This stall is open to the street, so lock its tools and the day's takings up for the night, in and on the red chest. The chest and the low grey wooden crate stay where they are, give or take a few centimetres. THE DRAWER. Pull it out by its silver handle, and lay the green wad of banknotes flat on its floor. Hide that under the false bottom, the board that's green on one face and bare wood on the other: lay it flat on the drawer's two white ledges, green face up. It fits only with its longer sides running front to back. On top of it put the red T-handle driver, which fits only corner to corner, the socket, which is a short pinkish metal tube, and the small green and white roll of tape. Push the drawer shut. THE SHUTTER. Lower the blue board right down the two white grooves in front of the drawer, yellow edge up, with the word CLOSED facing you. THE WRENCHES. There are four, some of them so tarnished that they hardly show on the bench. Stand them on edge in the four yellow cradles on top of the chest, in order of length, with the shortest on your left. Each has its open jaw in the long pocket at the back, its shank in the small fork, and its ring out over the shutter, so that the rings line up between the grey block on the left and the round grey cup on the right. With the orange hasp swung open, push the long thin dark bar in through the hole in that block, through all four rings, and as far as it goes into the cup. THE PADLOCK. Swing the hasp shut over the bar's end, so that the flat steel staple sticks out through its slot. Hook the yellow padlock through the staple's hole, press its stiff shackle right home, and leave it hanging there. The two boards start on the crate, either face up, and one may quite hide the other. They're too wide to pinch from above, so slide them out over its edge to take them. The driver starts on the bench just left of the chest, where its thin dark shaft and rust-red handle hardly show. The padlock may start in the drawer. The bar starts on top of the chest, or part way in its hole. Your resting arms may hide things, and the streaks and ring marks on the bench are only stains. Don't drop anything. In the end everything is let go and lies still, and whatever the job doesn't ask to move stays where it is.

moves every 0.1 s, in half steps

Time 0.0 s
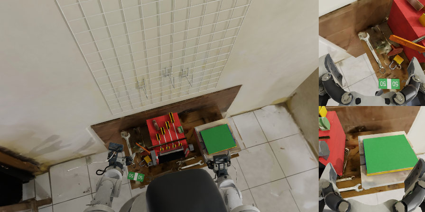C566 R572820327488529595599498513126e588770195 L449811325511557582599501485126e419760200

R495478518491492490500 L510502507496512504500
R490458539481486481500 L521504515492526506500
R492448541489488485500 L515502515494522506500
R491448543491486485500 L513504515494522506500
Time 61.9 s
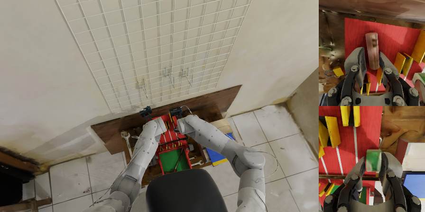C566 R526829360494597523594498533024e590749295 L492831366501592539588481543024e461767269

R496502498500498500477 L500500500500500500478
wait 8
R500476492498500502490
R499452486
R506430460502496504490
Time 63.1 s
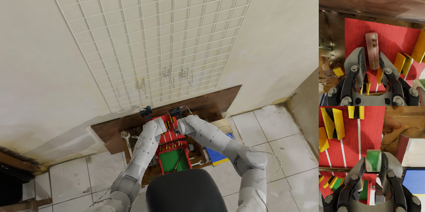C566 R526824357493597522594499534024e593748295 L492831366501592539588481543024e461767269

R512420433506492504490
R514436425506490504490
R510450435506488504490
R512460437504490504490
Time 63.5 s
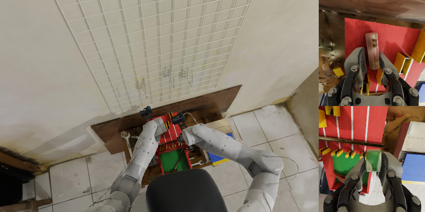C566 R528813343489596524592500540024e605745290 L492831366501592539588481543024e461767269

R508472461502494502490
R507482457502490504490
R511484443504488506490
R512488427502486506490
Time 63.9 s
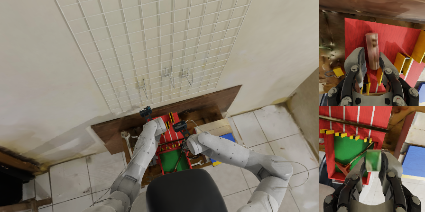C566 R530810334485596525589502546024e612743286 L492831366501592539588481543024e461767269

R505492454502490502490
R502508458502490504490
R499522446504488506490
R500532428502486506490
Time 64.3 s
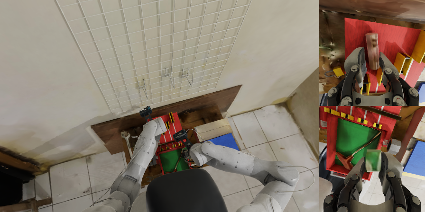C566 R530812322479594526584504554024e618745280 L492831366501592539588481543024e461767269

R499520452500492504490e516518467
R496526460502494504490e512524467
R489536457504494508490
R488550441502492508490
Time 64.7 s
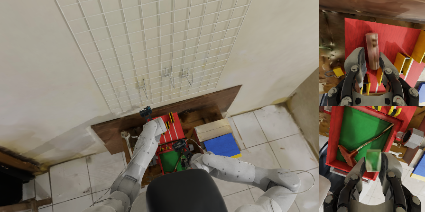C566 R528819313474592527581506559024e620749273 L492831366501592539588481543024e461767269

R496534460502496504490
R494536464500498500490
R490542469502498498490
R490544467
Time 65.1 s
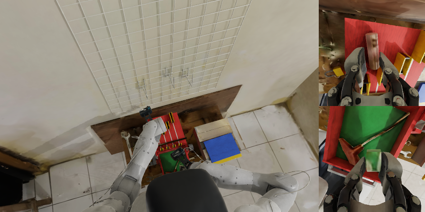C566 R526827306473592528579505561024e619753271 L492831366501592539588481543024e461767269

R497542482493500490490e476528501
R502538496489502483490e465528514
R500532502489504485490
R498526506493502488490
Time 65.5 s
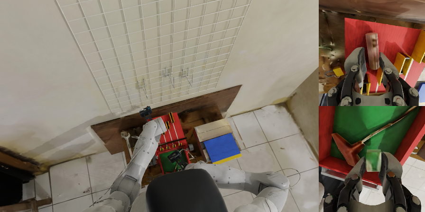C566 R526835303482596521580502560024e614757273 L492831366501592539588481543024e461767269

R502516508498502492490
R502512506
R502512506500502496490
R500514504
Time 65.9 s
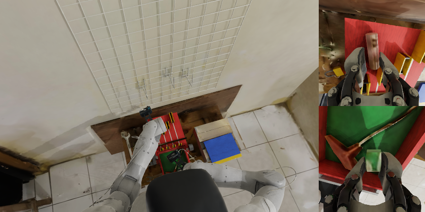C566 R526838304485597520580500560024e612759274 L492831366501592539588481543024e461767269

R500512504e491516488
R502512504500500498490e493518486
R500512500
R500506504500502498514
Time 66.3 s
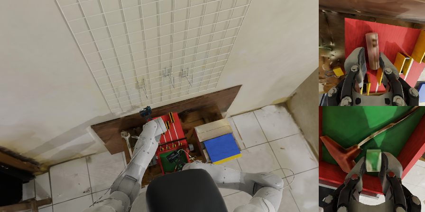C566 R526840303486597519580500560024e610761272 L492831366501592539588481543024e461767269

R500500504500502500513
R500498504500500500511
R502498504
R502498504
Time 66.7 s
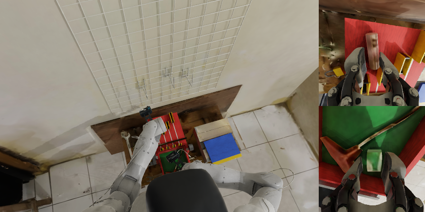C566 R526840304486597519580500560035e611761272 L492831366501592539588481543024e460767269

R502498504
R502498504
R502498504
R502498504
R502498504
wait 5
R500462502509500514500 L500476498500502500490
R498424504518498527500 L500452494500504498490
R500434496522498529500 L501438480500510498490
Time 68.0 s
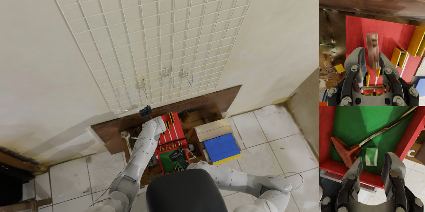C566 R526831306475593528580503560035e617758268 L492825364503593537589481541024e458768268

R499460488519498523500 L504442462498516500490
R503478482515498517500 L505450456498518500490
R503484478517498517500e533490446 L511454451498522498490e482514471
R506492472519498517500e533488442 L515456445498524498490e488514471
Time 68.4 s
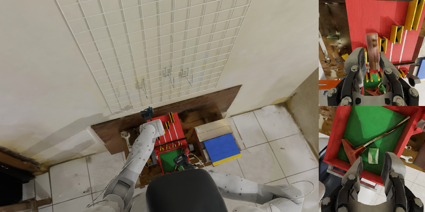C566 R527826304463584540579505562035e625754258 L494815354509594533594481528024e451770265

R508498463517498515500 L519460445496522496490
R509492457519498515465 L521466445498524496490
R509488447519498517465 L517472445500528500490e400476530
R509490447515498515478 L521478449500526500490
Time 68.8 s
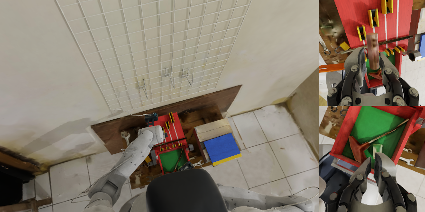C566 R529823297453571552577505563001e631749248 L499810341517594528597478513024e437768266

R511496447515498515500 L525488448502526500490
R513498445521496515500 L532496440500526496490
R515508447517496511500 L533502442500524494490e479502485
R515526449515498511500 L531516448504522494490e478506473
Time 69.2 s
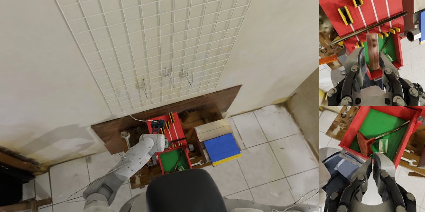C566 R530821289446559560576504565000e634746243 L504809331524594524597476498024e433768265

R513534455519496515500 L529530450510522493490
R513542451517496511500 L533536446508520492490
R512556461517496509500 L527546454512516491490
R508568467517496511500 L526554466515514489490
